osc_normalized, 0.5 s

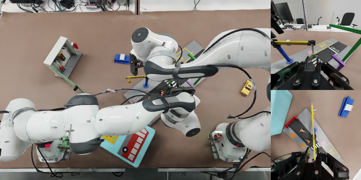R 324 -80 217, 2 -25 -97, 100 8 0, 30. L 281 -211 128, 86 6 -50, 8 -100 0, 30. Camera -80 21 1045, 34 1 -94, 0 -100 -1

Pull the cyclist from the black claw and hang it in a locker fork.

[0.015, -0.032, -0.140, 0.000, 0.000, 0.000, 0.29, 0.002, -0.005, -0.002, 0.000, 0.000, 0.000, 0.28]
